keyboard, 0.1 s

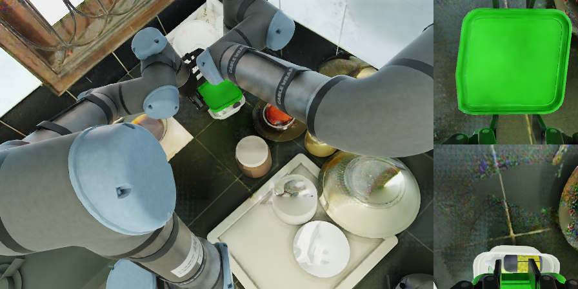R -107 796 595, -17 98 -9, 51 1 -86, 32. L -217 799 522, 14 99 8, 54 0 -84, 40. Camera 887, -19 89 42, 98 21 0

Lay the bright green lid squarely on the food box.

R> f7 x1 L> f6 x1
